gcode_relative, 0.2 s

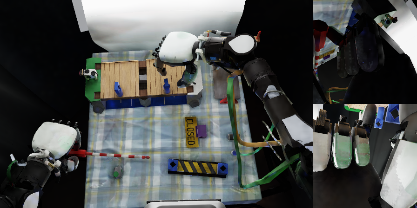R 549 5 128, -55 45 -71, -57 -82 -8, 39, tips 51 109 67, 58 47 73, 29 84 -6, 46 77 -14, 60 74 -27. L 341 271 94, -3 -41 -91, 100 -10 1, 18, tips 25 -92 77, 28 -52 82, 19 -76 9, 36 -75 -1, 51 -74 -12. Camera 165 -7 924, 36 6 -93, 1 -100 -6

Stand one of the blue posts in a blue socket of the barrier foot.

T1 G91 G1 X-2.8 Y2.3 Z-5.6 A-0.2 B-0.1 C-0.3 S45.2
T2 G91 G1 X-0.8 Y0.8 Z-0.9 A0.3 B0.0 C0.0 S0.0
